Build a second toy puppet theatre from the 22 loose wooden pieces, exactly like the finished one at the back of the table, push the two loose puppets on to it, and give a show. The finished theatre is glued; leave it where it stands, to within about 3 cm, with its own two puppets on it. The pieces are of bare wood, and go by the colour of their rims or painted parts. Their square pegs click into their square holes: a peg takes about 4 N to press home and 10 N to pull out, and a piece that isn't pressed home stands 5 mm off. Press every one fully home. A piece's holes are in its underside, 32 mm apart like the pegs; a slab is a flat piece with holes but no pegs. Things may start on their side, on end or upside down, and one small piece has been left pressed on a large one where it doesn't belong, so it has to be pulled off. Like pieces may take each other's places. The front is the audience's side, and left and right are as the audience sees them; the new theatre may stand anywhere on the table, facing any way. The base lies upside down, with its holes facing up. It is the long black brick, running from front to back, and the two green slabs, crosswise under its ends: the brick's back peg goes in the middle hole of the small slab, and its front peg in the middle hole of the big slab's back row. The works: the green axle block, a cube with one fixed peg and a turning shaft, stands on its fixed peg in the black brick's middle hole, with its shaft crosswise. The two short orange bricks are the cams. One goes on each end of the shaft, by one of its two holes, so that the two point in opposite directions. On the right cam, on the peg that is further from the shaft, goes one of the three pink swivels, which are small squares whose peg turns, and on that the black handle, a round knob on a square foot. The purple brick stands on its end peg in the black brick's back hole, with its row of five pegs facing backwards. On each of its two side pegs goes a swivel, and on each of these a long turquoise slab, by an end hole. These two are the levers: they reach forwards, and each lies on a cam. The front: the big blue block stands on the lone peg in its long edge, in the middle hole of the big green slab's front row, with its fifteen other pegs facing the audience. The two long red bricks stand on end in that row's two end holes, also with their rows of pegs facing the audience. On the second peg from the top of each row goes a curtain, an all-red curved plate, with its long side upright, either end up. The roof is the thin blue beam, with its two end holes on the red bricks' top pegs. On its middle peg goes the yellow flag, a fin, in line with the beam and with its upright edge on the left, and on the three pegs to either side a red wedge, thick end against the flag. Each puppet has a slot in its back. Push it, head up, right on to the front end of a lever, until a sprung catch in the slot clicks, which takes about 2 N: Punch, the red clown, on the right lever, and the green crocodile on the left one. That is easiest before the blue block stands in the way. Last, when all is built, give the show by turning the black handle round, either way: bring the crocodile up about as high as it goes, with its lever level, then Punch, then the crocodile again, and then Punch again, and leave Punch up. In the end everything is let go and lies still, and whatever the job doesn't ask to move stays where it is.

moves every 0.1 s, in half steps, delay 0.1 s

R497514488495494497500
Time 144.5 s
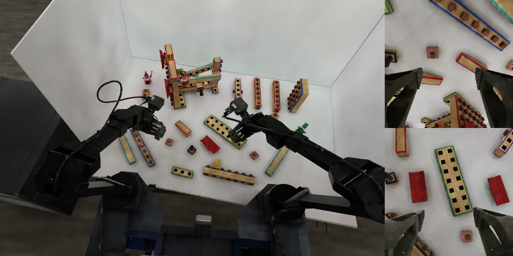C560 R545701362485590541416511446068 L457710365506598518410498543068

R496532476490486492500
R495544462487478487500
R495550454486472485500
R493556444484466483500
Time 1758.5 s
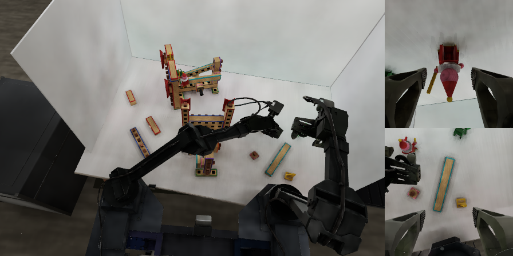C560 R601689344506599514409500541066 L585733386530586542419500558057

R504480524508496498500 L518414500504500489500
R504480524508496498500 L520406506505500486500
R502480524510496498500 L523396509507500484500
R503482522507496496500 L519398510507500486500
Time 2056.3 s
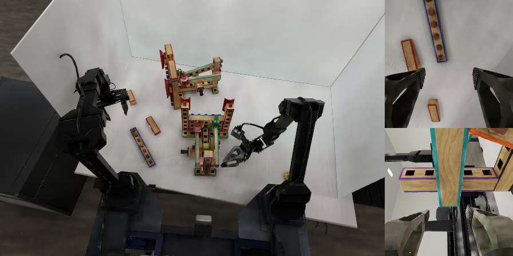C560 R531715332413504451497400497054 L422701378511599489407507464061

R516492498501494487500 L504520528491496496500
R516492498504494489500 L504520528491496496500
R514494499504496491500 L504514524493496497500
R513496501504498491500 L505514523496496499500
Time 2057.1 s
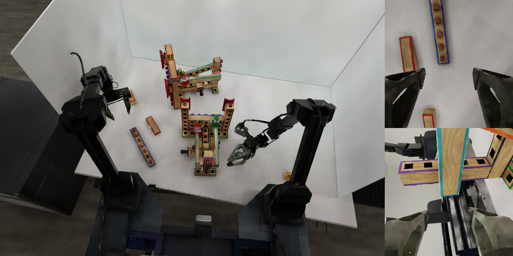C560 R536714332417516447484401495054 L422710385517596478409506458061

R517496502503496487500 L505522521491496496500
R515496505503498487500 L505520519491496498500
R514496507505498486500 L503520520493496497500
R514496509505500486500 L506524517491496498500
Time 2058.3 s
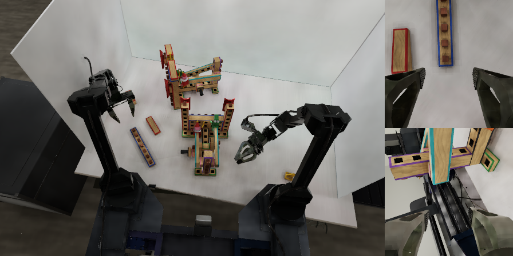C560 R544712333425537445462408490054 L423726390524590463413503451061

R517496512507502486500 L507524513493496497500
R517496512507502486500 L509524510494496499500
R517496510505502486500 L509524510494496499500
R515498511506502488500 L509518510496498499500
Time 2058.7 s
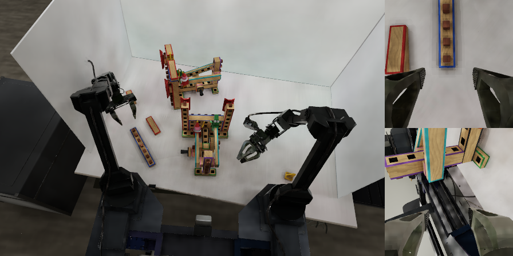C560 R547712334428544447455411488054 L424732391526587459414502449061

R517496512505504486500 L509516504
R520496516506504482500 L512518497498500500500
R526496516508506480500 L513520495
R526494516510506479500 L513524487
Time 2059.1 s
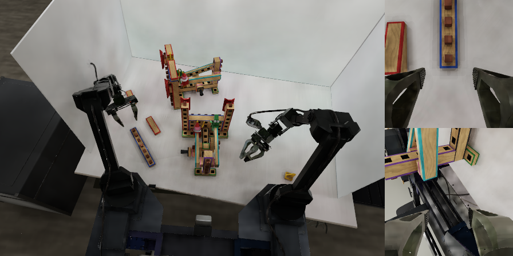C560 R550711335431551448447416488055 L425736391527586457414501449061

R520496514507506484500 L513518487
R520494514507506484500 L510508491
R526494516508508482500 L509500496
R531492519509508477500 L505496497
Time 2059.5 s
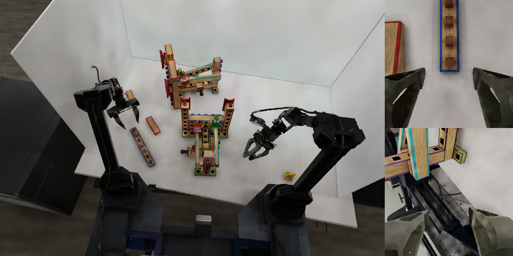C560 R554711336436560452438423487055 L426739390527586457414501449061

R529494518510508479500 L505496495
R527492518510508481500 L506496499
R531492517510510479500 L505496497
R531492519510512479500 L504496499
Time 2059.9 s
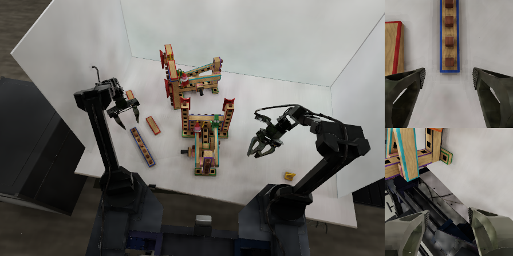C560 R559710338442569457428432487055 L426739390527586457414501449061

R529492518510510481500 L506494499
R529490520510510481500 L505496497
R531490519510512481500 L505496497
R531490519510512479500 L506496499
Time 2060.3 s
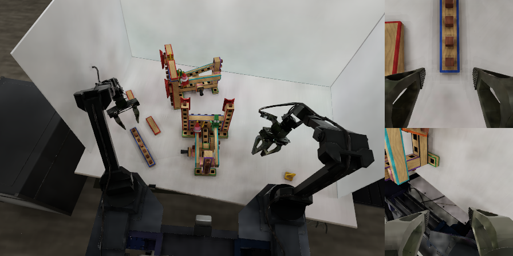C560 R565708339448577463420441489055 L426739390527586457414501449061

R529488520510512481500 L506496499
R530486522510512481500 L505496497
R532488521510514481500 L506496499
R534486521512514481500 L503494497
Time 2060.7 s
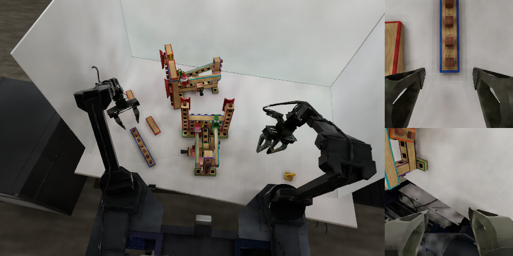C560 R569707341455584470413451492055 L426739390527586457414501449061

R531486519512512483500 L506494499
R531484517510514483500 L506494499
R531484519512516483500 L505494497
R532484521512516483500 L506494499
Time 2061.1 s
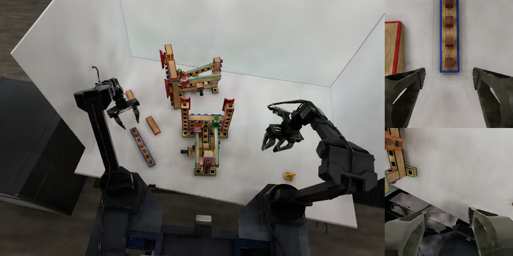C560 R575705342463590477408461496055 L426739390527586457414501449061

R531484519512514483500 L504494499
R531484517510514483500 L508494498
R531482519512516483500 L506494499
R533480519512516483500 L506496499
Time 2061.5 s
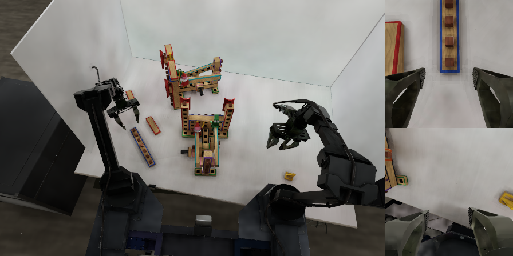C560 R580702343471594484404470501055 L426739390527586457414501449061

R534478521513516485500 L506494499
R531478519513516485500 L505494497
R531478517513516485500 L506494499
R533478517513516485500 L504494499
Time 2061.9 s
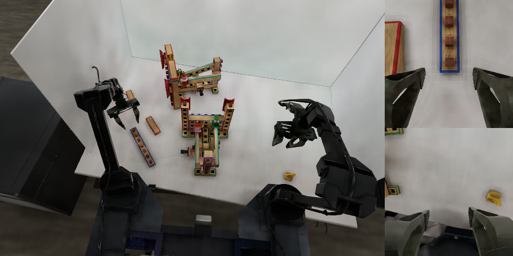C560 R585700344479597492403479508055 L426739390527586457414501449061

R533478517513516485500 L504494499
R524484517510512489500 L504494499
R520482516510512489500 L504496499
R524478517512514489500 L506496499
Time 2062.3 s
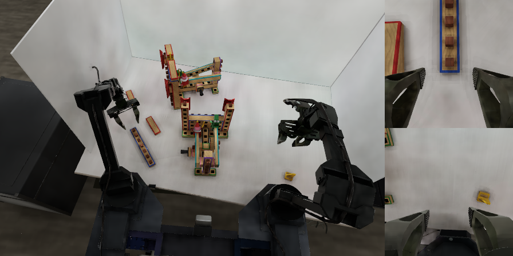C560 R589697345486599498402486515055 L426739390527586457414501449061

R529474518513514487500 L506496499
R529476518514514489500 L506494499
R524480517512514489500 L506494499
R522480515510512491500 L504494499
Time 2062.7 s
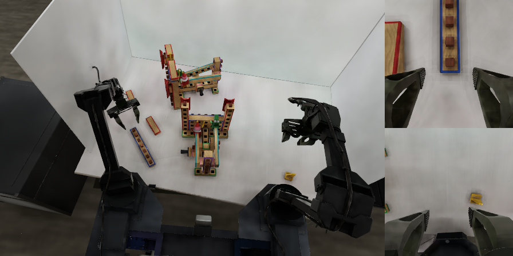C560 R593694345492600504403492521055 L426740390527586457414501449061

R520480514510510491500 L502494500
R520482514510512491500 L501494498
R520482514510510491500 L503496497
R518484514509510494500 L504496499
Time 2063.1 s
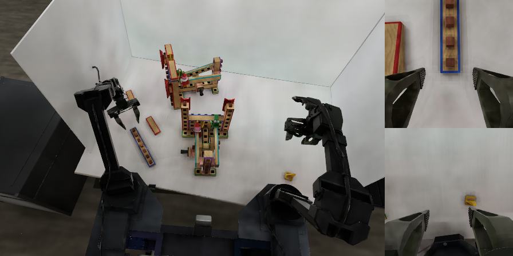C560 R595692346498600508403496526055 L426740390527586457414501449061

R517486512509510494500 L502494500
R515486513507508494500 L502494500
R513486513507508494500 L502496500
R513486513507508496500 L503494497
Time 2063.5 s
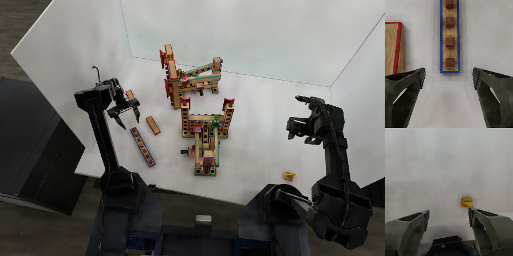C560 R597690345501599511404498529055 L426740390527586457414501449061

R509488514505506497500 L501494498
R511488514507506496500 L504496499
R511488514507506496500 L502496500
R513486513509508496500 L502494500
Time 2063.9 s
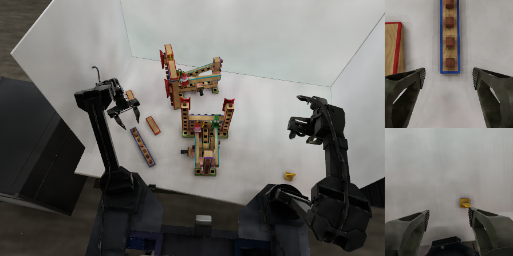C560 R598689346503599513405499531055 L427740390527586457414501449061

R513486513507508496500 L504496499
R513486513507508494500 L504494499
R513486513507508494500 L503494497
R511488514507508496500 L502494500
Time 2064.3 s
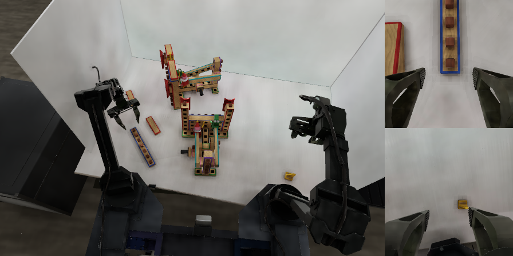C560 R600688345506599515406501534055 L427740390527586457414501449061

R511486514507506496500 L502494501
R509490512505504497500 L502494501
R507492513506504499500 L502494500
R508492515506504499500 L502494500
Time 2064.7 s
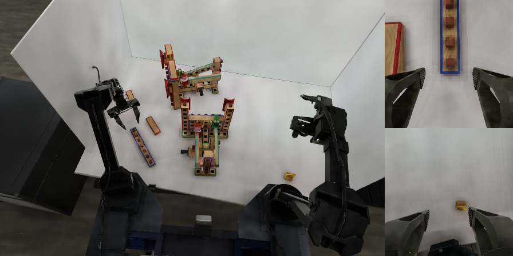C560 R601687345508598516407502536055 L427740390527586457414501449061

R505492513 L502494501
R505492513 L502494500
R505494511 L502496500
R505494513 L502494500
R505496511 L502494500
R505494511 L502494501
R505496511 L502494500
R505496511 L502494500
R503496514 L502496500
R505496511 L502494501
R505496511 L502494500
R505494513 L502494500
R505494513 L502494500
R505496511 L502494500
R503496512 L504494499
R505494513 L504494499
R505496511 L502494500
R505494511 L502494500
R505496511 L502494500
R505494511 L502494500
R503494514 L502494500
R505494511 L500492502
R503496512 L503502497
R505496511 L501508494
R503496512 L502510491501500498500
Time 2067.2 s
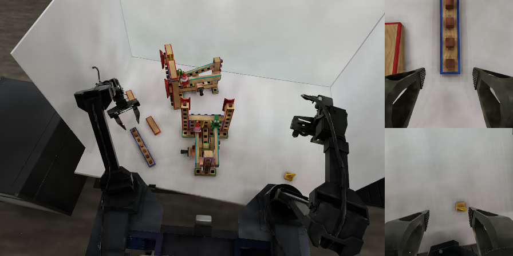C560 R601687346508598517407502536055 L427740389527586457414501449061

R505496511 L504512493
R505496511 L506512490
R505494513 L504512491
R505496511 L504512491
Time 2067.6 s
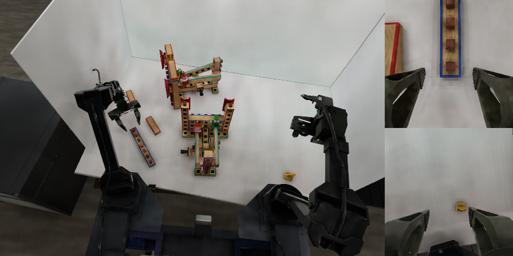C560 R601687346508598517407502536055 L427742388528586457415502448061

R505494511 L504512491498502500500
R505494513 L504510493
R503494512 L506510492
R505494511 L506508492
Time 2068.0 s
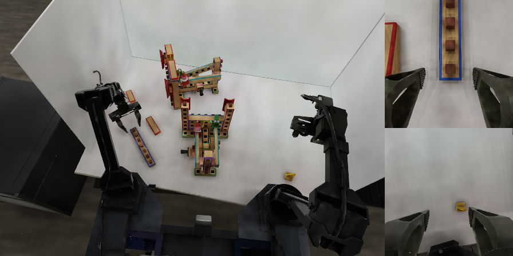C560 R601687346508598517407502536055 L428744388527586457414501448061

R505496511 L504510491
R503496512 L506510490
R503496512 L506510492
R503494514 L505508495
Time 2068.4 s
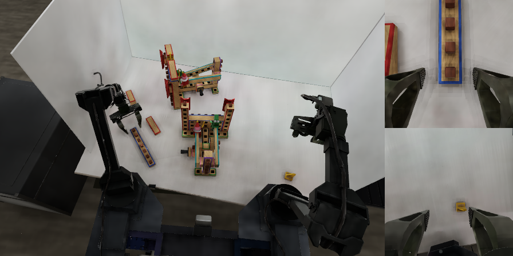C560 R601687346508598517407502536055 L428745387527586457414501448061

R503498512 L507506494
R505496511 L504510491
R503496512 L504508493
R503496512 L504506491
